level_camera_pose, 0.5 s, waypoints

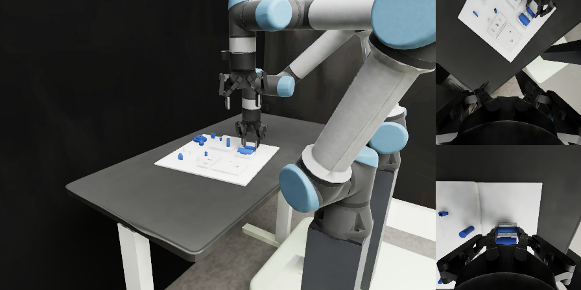R 134 479 1234, 1 100 0, 89 -1 -46, 45. L 74 239 931, 3 100 -3, 98 -2 22, 85. Camera 527, 0 37 93, 100 0 0
R534620559501600500589499454045 L519560483503600497598498522085

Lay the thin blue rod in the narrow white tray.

R534621559501600500589499454005
